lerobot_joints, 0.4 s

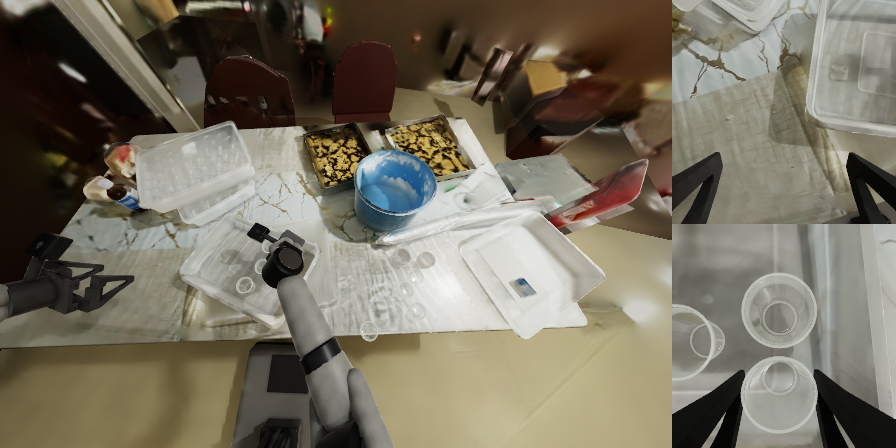R joints -18 21 -32 -91 -18 45 -52, 557 -59 45, 19 42 -89, 91 -42 0, 47. L joints 15 39 24 -146 31 89 -18, 452 285 187, 51 -14 -85, -26 -97 0, 89. Torso joints 669. Base. Camera 371 -246 621, 45 3 -89, 2 -100 -2
{"right_j1.pos": -17.7, "right_j2.pos": 21.0, "right_j3.pos": -32.3, "right_j4.pos": -91.0, "right_j5.pos": -17.7, "right_j6.pos": 45.5, "right_j7.pos": -52.5, "right_grip.pos": 52, "left_j1.pos": 14.9, "left_j2.pos": 39.1, "left_j3.pos": 23.9, "left_j4.pos": -146.2, "left_j5.pos": 30.5, "left_j6.pos": 89.1, "left_j7.pos": -18.5, "left_grip.pos": 99, "t1.pos": 668.8, "forward.pos": 0.0, "left.pos": 0.0, "turn_left.pos": 0.0}

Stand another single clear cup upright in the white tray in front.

{"right_j1.pos": -17.7, "right_j2.pos": 21.0, "right_j3.pos": -32.3, "right_j4.pos": -91.0, "right_j5.pos": -17.7, "right_j6.pos": 45.3, "right_j7.pos": -52.5, "right_grip.pos": 69, "left_j1.pos": 14.9, "left_j2.pos": 39.1, "left_j3.pos": 23.9, "left_j4.pos": -146.2, "left_j5.pos": 30.5, "left_j6.pos": 89.1, "left_j7.pos": -18.5, "left_grip.pos": 100, "t1.pos": 668.8, "forward.pos": 0.0, "left.pos": 0.0, "turn_left.pos": 0.0}
